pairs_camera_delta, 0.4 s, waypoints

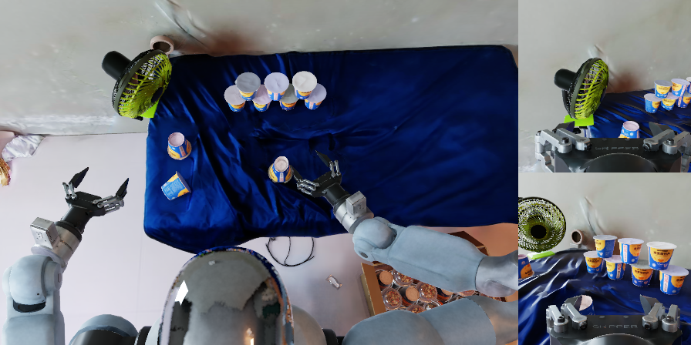R 123 -36 1185, -50 -65 57, 85 -49 19, 82. L -360 0 1037, 27 -71 65, 96 25 -13, 104. Camera 1159, 0 -41 -91

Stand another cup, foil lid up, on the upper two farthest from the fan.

R: position x=-16 y=+53 z=+7 rotation rx=+3.7 ry=-2.7 rz=+2.8 grip=+1 | L: grip=+1
